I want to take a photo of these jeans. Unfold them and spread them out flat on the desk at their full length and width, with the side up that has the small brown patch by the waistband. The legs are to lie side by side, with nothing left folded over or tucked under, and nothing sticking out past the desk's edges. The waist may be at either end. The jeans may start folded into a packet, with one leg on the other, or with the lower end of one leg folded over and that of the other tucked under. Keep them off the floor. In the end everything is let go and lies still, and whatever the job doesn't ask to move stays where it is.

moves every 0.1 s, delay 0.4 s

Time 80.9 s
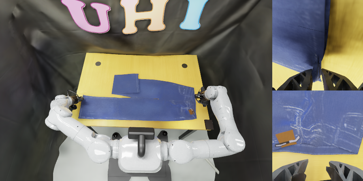C561 R627774382494597525500475597030e628708287 L382807399525581552404527503009e397697318

hold
hold
L500499500499500500514
L500497500499500500514
L501486500500500500520
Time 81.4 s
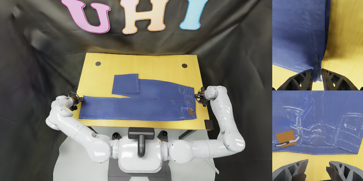C561 R627774382494597525500475597030e628708287 L383809399524581553404526503009e397698319

L502478498500500500511
L513472501500499500506
L524471504
L533475508501500500500
L534481508
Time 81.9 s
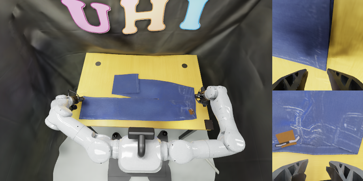C561 R627774382494597525500475597030e628708287 L383805399524582552404526504028e398695318

L535486507501500500500
L534487508
L535488508500500500500
L536487509501499501500
L537491509
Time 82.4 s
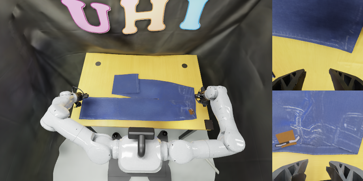C561 R627774382494597525500475597030e628708287 L396794401522582553403525502031e399684314

L539495508
L538497508
L538500507500500500500
L537501507
L538502506500500500500
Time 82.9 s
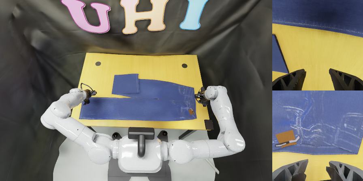C561 R627774382494597525500475597030e628708287 L413789405520581555403523501031e403677316

L524501504
L525502504
L529502506500500501500
L538502507
L524502503
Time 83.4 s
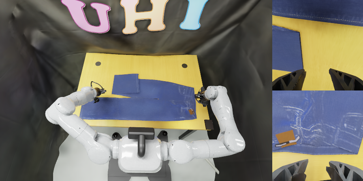C561 R627774382494597525500475597030e628708287 L430788409519581555403523500031e409676321

L524501504500500500500
L529502506
L539502507501500500500
L523502503
L524502503
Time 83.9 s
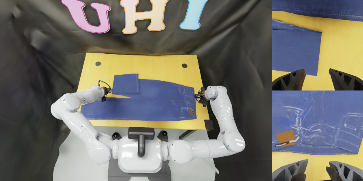C561 R627774382494597525500475597030e628708287 L443789412518581556402522500031e414676326

L529502506
L538500508500500501500
L522500505
L523501505
L528502508501499501500
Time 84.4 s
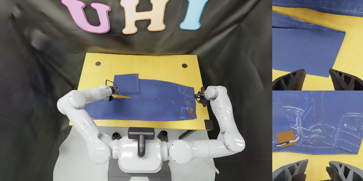C561 R627774382494597525500475597030e628708287 L457790414517581557402521499031e420676332

L538501509
L523501505
L522500505
L528501507
L538501508501500500500
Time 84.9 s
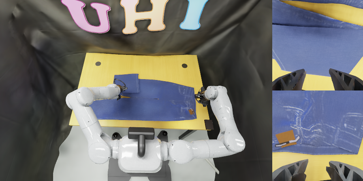C561 R627774382494597525500475597030e628708287 L472790417515580557402520498031e429678338

L536505509
L536508508500500501500
L529508507
L526512506
L522515506501499500500
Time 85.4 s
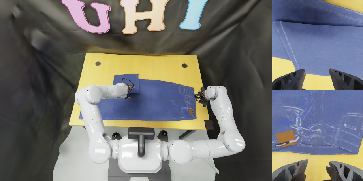C561 R627774382494597525500475597030e628708287 L487791420515580558402519498031e439680343

L520516504
L512509502
L508507503
L509508504
L510509502e515505503
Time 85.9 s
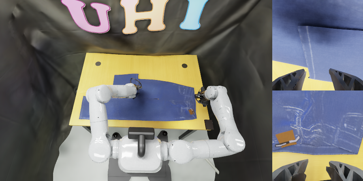C561 R627774382494597525500475597030e628708287 L501796423513580559402518498031e450687348

L508507501e515503501
L505505503
L504505503
L504505501
L505505501
